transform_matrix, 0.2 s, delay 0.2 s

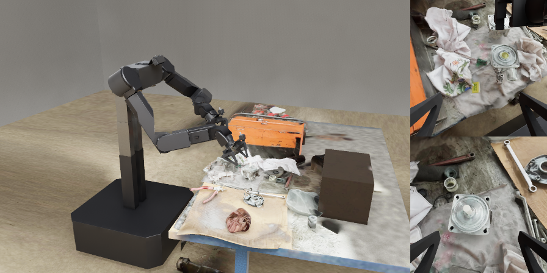R 583 -77 111, 67 -13 -73, -27 -96 -7, 99. L 419 106 173, 67 -31 -67, -43 -90 0, 99. Camera 985 -1733 855, -32 88 -34, 94 34 0
right matrix: 0.695 -0.270 0.666 0.583 -0.247 -0.960 -0.132 -0.077 0.675 -0.073 -0.734 0.111; gripper: 0.099
left matrix: 0.605 -0.426 0.673 0.419 -0.287 -0.905 -0.315 0.106 0.743 -0.002 -0.670 0.173; gripper: 0.099

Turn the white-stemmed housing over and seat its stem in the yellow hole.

right matrix: 0.723 -0.316 0.615 0.593 -0.240 -0.949 -0.206 -0.061 0.648 0.001 -0.762 0.110
left matrix: 0.605 -0.425 0.673 0.419 -0.286 -0.905 -0.315 0.106 0.743 -0.002 -0.670 0.173; gripper: 0.100
